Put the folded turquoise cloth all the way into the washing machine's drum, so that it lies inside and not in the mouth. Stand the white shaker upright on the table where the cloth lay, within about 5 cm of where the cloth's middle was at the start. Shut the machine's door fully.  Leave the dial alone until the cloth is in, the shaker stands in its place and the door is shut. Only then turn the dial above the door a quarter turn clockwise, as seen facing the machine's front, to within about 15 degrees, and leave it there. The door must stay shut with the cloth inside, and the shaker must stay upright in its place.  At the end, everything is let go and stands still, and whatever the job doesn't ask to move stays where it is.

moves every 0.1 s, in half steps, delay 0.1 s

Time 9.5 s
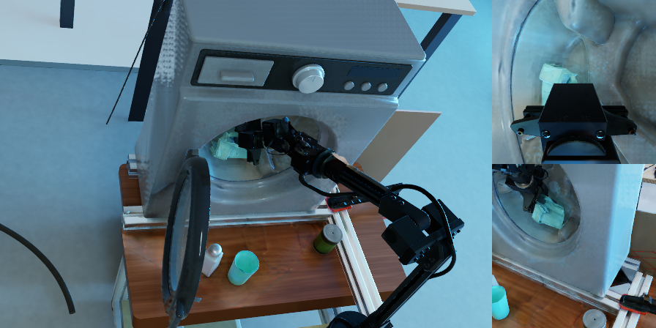C550 R555689415464571561523570432009

R506530489491500494492
R501536499493500496492
R501528501494500497492
R499524507
R496518513
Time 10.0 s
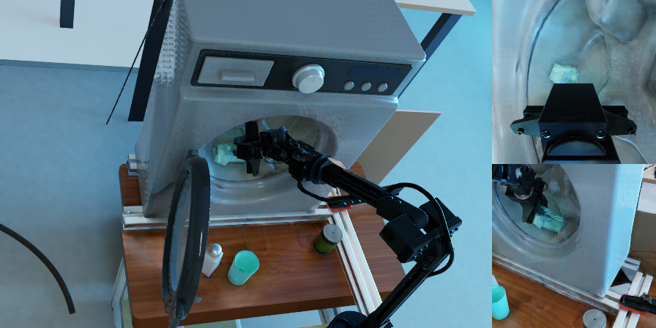C550 R556694413466574557525566429009

R494516514497502500492
R494516511
R496516510
R494512511
R496512513
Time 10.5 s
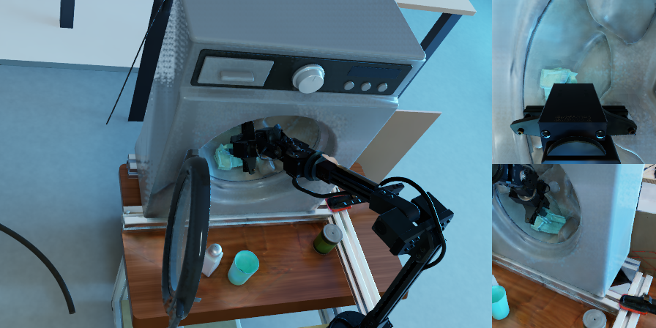C550 R555696416466575557525566429009

R499512510499502499492
R500512503497502500523
R501510499497502500523
R503510500497500497517
R503510500
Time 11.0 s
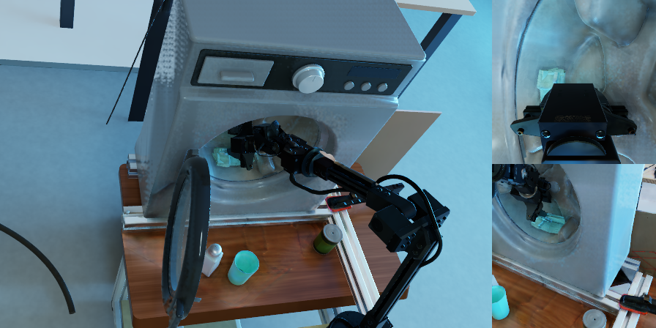C550 R554696417466574558524567429029

R501510501
R503508500
R503506500
R501504501
hold
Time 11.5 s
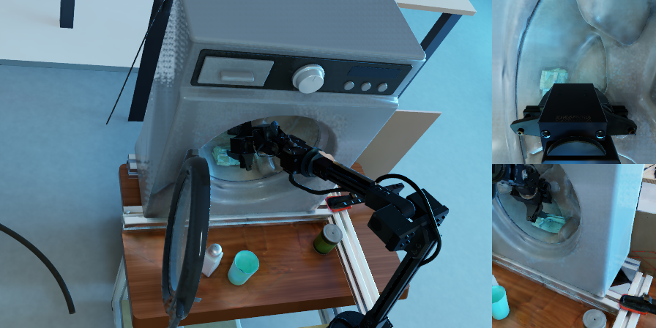C550 R554696417466574558524566429030

hold
hold
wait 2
R508470480
R518438462501500501500
R521430442496506507520
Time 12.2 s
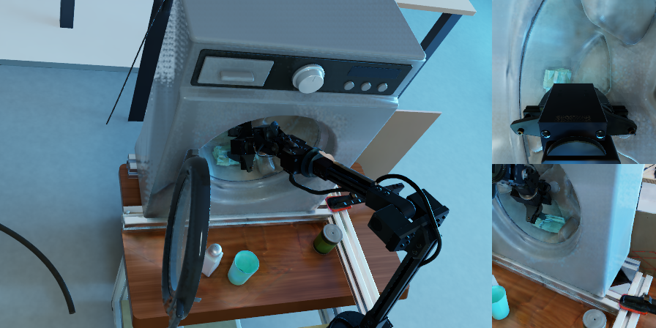C550 R555695416467576556525564427030

R520432430492512511520
R516462429485516510512
R512482431479518510500
R506496433476518510500
R505498435476520510500
